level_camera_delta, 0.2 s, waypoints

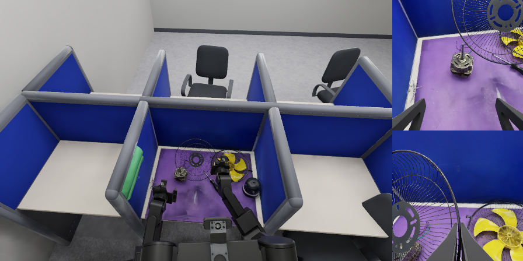R 119 1056 664, -16 30 94, 98 18 11, 4. L -160 1096 508, 20 52 83, 97 -1 -22, 86. Camera 1304, 0 76 65, 100 0 0

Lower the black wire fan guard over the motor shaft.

R483493509485494502496 L500498500502500500501
